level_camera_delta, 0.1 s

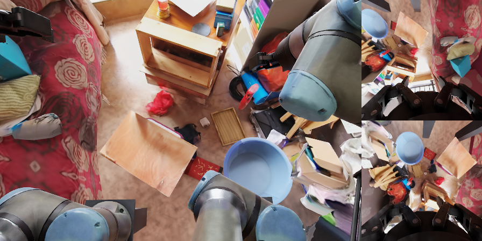R 244 487 347, -3 94 35, -100 0 -8, 81. L -292 317 297, 1 88 48, -100 2 -1, 88. Camera 1282, 0 93 37, 100 0 0

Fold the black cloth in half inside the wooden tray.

R487572518492496500498
